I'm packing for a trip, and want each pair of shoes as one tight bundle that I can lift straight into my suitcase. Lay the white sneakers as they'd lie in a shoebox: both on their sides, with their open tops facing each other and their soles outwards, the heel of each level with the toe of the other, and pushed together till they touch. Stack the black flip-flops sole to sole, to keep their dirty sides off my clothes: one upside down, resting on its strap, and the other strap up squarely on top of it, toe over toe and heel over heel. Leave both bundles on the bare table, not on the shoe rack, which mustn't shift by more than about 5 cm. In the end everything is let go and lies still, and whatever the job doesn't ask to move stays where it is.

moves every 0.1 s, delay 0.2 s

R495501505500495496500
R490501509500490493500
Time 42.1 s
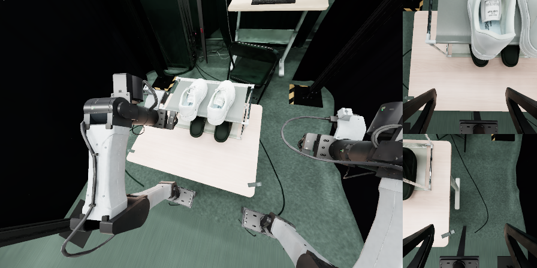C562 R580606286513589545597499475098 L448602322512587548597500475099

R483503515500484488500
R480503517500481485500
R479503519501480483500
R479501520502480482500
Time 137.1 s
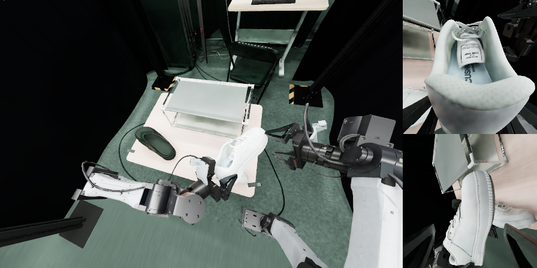C562 R544606291437559551539581456097 L507614270576535555564444447081

R483517515502502500500 L500497500
R484510518504503499500 L500497500
R491503517506503499500
R493501516506503499500
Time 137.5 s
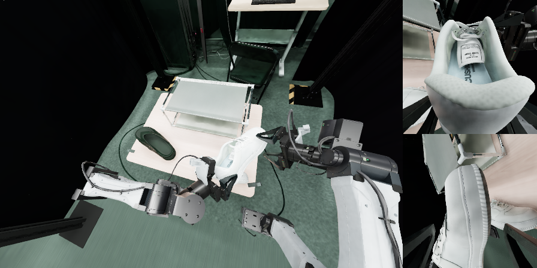C562 R539613293436559549538580453097 L507613270576534555563444447081

R494500514506502499500
R492500512505501498500
R493499510505501498500
R495499508504501499500
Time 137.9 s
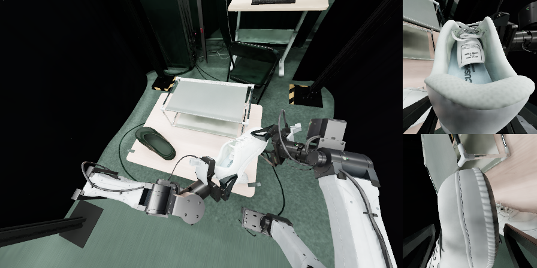C562 R536616297437559551537580453097 L507613270576534555563443447081

R495499508504501499500
R495500507504501499500
R494500508504500499500
R495500507504500499500
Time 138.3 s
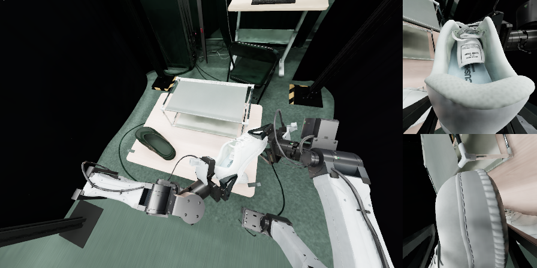C562 R534617298437559551537580453097 L507613270576534555563443447081

R497498506504500499500
R498498504504501499500
R499497503503501499460
R499497502503500499460
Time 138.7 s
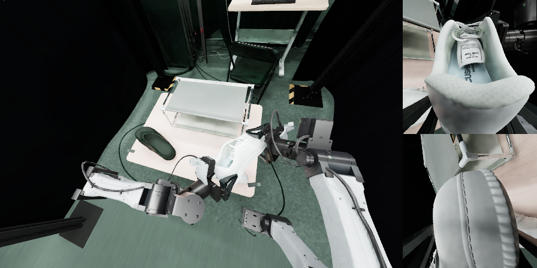C562 R533618299438559552537580453097 L507613270576534555563443447081

R499495502504500499460
R499496502504499499460
R499496502504499499460
R499496501504499499460
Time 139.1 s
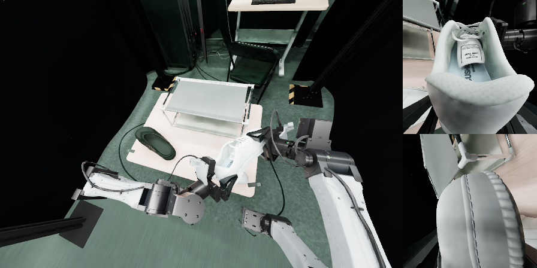C562 R533618300438559552536580453066 L507613270577535554563444447081

R500496501503499499490
R500496501503499499490
R500497501503499498490
R500497501503499499490
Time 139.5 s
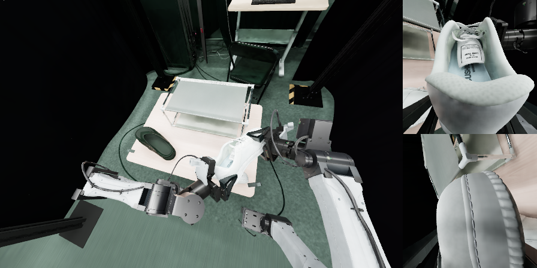C562 R533618300438558552536581453066 L507613270576535554563444447081

R500497501503499499490
R500497501503499499490
R500497501
R500498501
R500498501
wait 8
L500500500500499499518
L500500500500499499518
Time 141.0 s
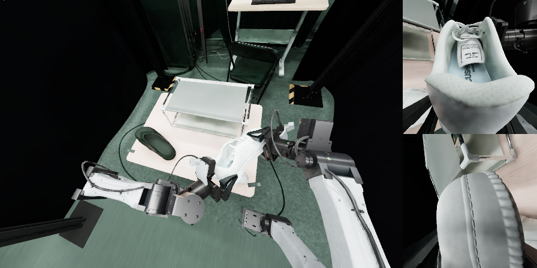C562 R533618300438558553536581454066 L507613270576534555563444446081

L500500501500499499516
R498501497494503504490 L498511499502501505500
R498503495491504506490 L499516498502503508500
R498503495491504506490 L499516497503503509500
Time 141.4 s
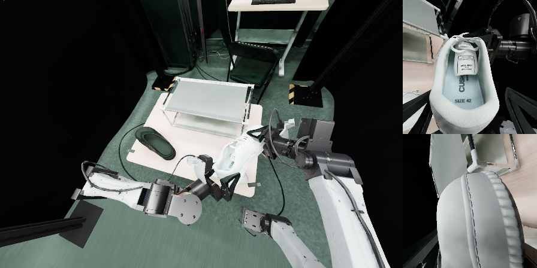C562 R534617301439557556543582463066 L508609271577529557560437450098

R498503495491504506490 L495515495502503508500
R498502496492503505490 L492513492502503508500
R498501497494503504490 L484508487502502507500
R499500499496502503490 L477503486501500506500
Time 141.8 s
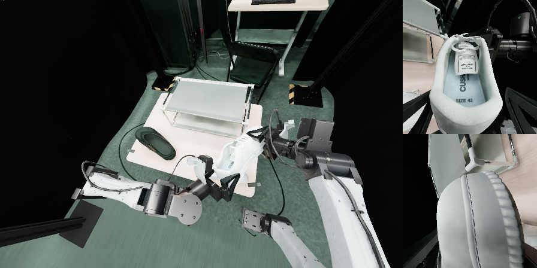C562 R533617300439558554540582459066 L507610270577530555561439449098

L480501492501499504500
R500498501 L479498498501496503500
R500498502 L479500500501495503500
R500498502 L480498497502496503500
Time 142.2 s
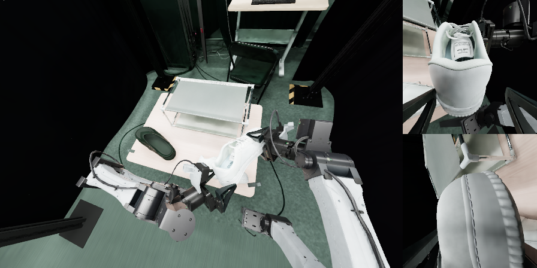C562 R533618299439558553537581454066 L502608264579531552559440446098

R500497502 L481499498502496504500
R500498502 L485502503502495504500
R500498501 L487503504503495504500
L488504503503496504500
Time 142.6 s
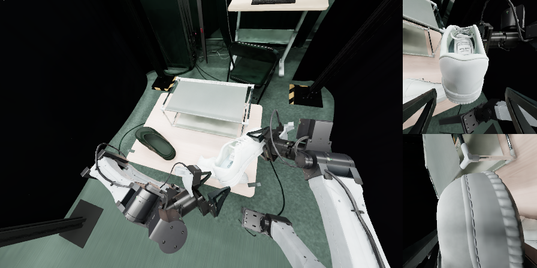C562 R533617300439558553537581455066 L499606261580532551559439447098

L488502501503497504500
L488501501503497503500
L488501502503496503500
L490502503504496503500
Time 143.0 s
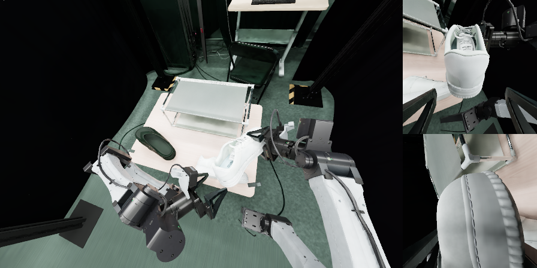C562 R533617300439558553537581454066 L496606260579533552559439447098

L492502505504496503500
L493503507504496503500
L494502507504497503500
L496501505504498503500
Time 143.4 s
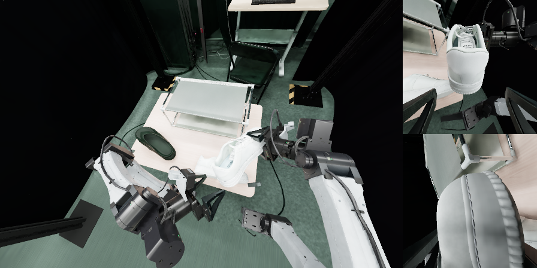C562 R533617300439558553537581455066 L495606260578533553561439449098

L496500505504498502500
L497500503503499502500
L498501502
hold
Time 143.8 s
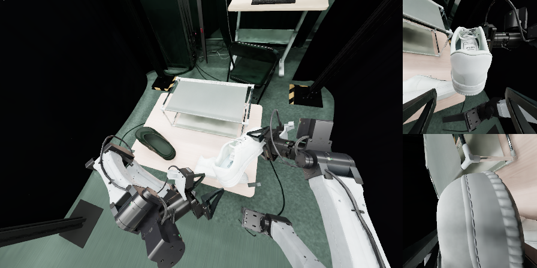C562 R533617300439558553538581455066 L494607261577533555562441448098

hold
hold
hold
L500490505500500503500
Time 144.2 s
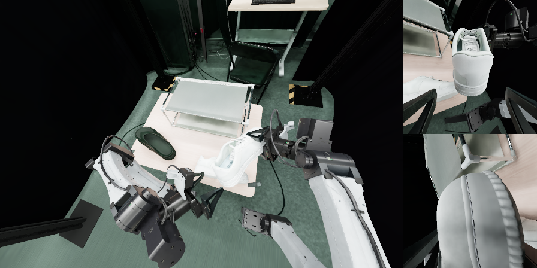C562 R533617300439558553538581455066 L493607261576533555563442448098

L499480510500500505500
R495499501502496496490 L497471517500500509500
R491499501504492491490 L495471521500501513500
R490500500504491490490 L496481516501503514500
R490502499504489486490 L496489515500504516500
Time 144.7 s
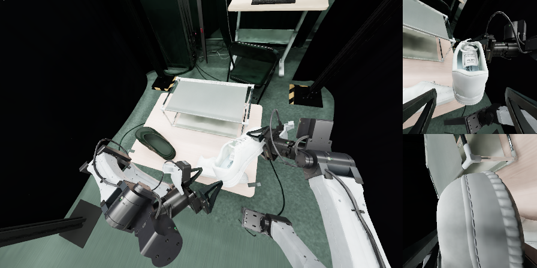C562 R532616300438558553541581458066 L492596268572535560567443453098

R491505498504487482490 L496494517500505518500
R491504498504485479490 L495497522498503519500
R491504496505484478490 L494499521497504518500
R494504494505483477490 L495505518495506518500
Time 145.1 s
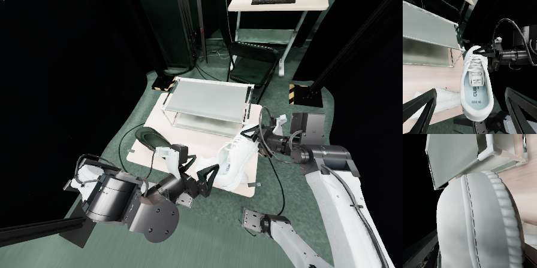C562 R526614301437562547556578472066 L488590278562544565578453459098

R496505492504483477490 L496508518494507518500
R498506492504483477490 L494510519493507518500
R500508491504482477490 L493511519493507517500
R502510491504481477490 L490513520492507516500
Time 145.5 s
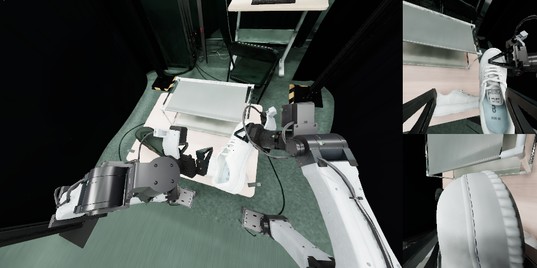C562 R522611300440569541572568490066 L483591288547557567588466467098

R503511492504481477490 L488513521492507515500
R504512494504481477490 L485512522491507513500
R505513495504481478490 L484510522491508511500
R507513495502486482490 L490507515493509507500
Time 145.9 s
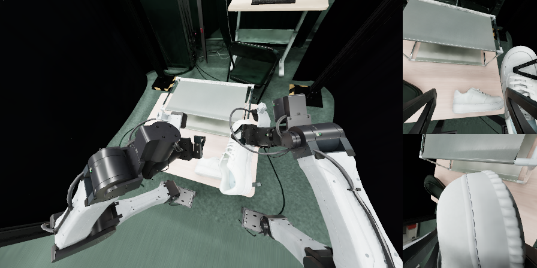C562 R520611300445577534583553514066 L474596300530572563595482476098

R508514496502486483490 L489506514494509506500
R507515497502486483490 L487506516495509506500
R506514499502486483490 L483503519496507505500
R506515500502486483490 L481503521496507505500
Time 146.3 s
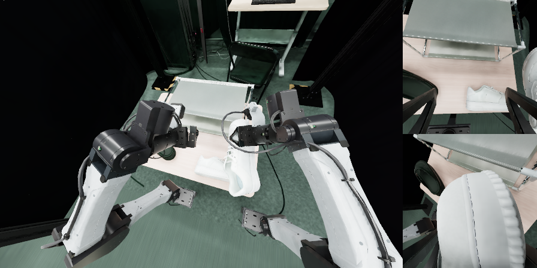C562 R519612300449580530585544527066 L468599306522579557597489478098

R507516501502486484490 L480503522496507505500
R507516501502486483490 L477503523496506505500
R506517502501485483490 L475502523496507504500
R505518503501485483490 L474502522497507503500
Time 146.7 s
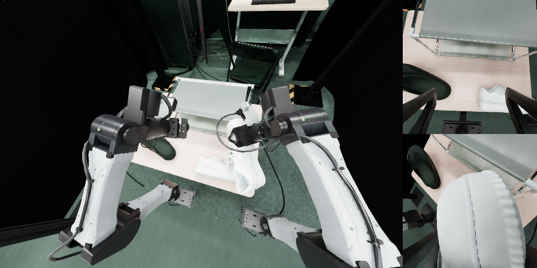C562 R518613302452584527584534542066 L457601315513585552598497481098

R506519503501484483490 L473502522498507503500
R505522504502482481490 L486501514499508501500
R503524506502480479490 L499498508501508499500
R500527508503478478490 L507496502502507497500
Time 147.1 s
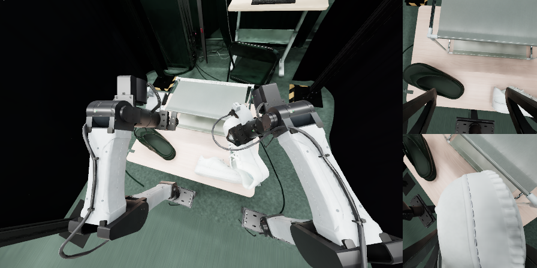C562 R516617305457588522578523558066 L445603322507588546598503481098

R499530510503477477490 L508495501503506496500
R497534511503477476490 L508495502503505496500
R495536513503477476490 L508495502503504496500
R492538513504478477490 L507495502503503496500
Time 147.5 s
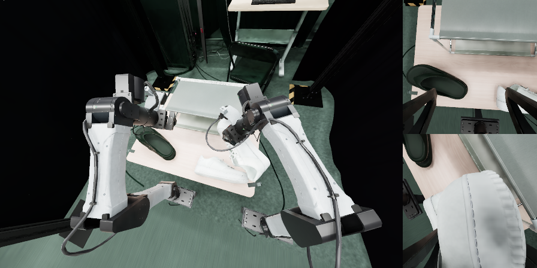C562 R511623309464592517566512574066 L446604322508589546597503477098

R491539514504479477490 L505495502503502497500
R496532511504483480490 L503495502502501498500
R495531511505485481490 L500496502
R496531511505487482490 L499497501
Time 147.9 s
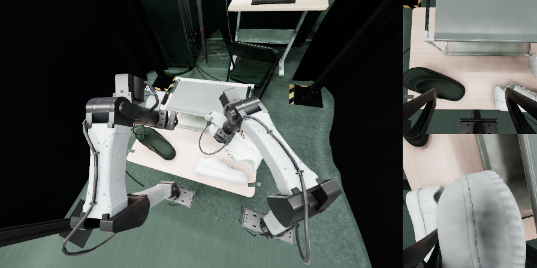C562 R503634313473596512549503587066 L448603322512588546597500475098

R495531510504487482490
R497529509503489484490
R500525507503491485490
R504520505504493486490
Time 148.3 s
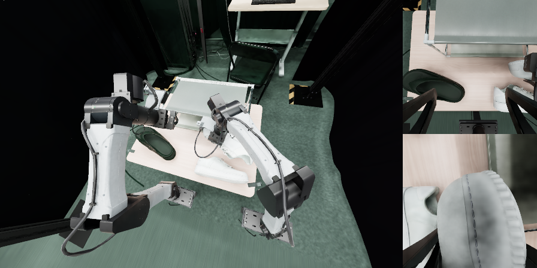C562 R496643316479597512536497593066 L448602322513587547597499474098

R505516504504495486490
R507516503503496487490
R508516502502496487490
R510516502502497487490
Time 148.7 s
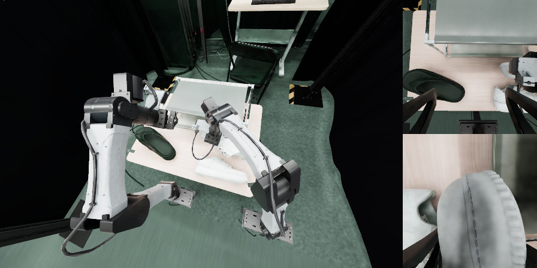C562 R492646317480597513531494595066 L448602322513587547597499475098

R510514503502497487490
R510513502502497487490
R510513502502497488490
R512511501502498488490
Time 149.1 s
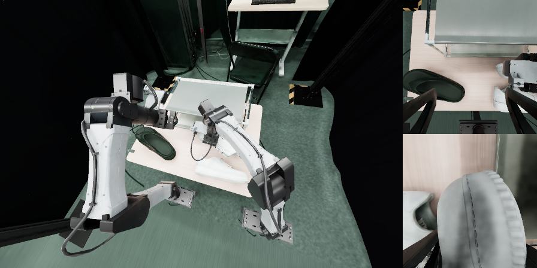C562 R491648318482597513528493596066 L448602322513587547597499475098

R514509500502498489490
R515508500501499489490
R516508499501499488490
R516508498501500488490
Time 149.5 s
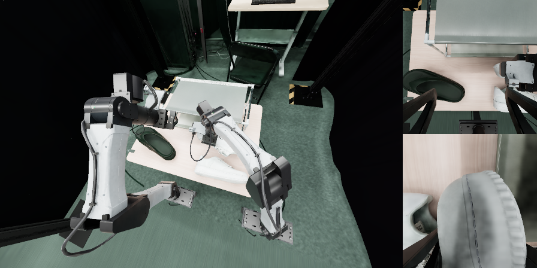C562 R490649318482597514527492596066 L448602322513587547597499475098

R516508498501500488490
R515507498500500490490
R514507499500500491490
R512506499500500493490
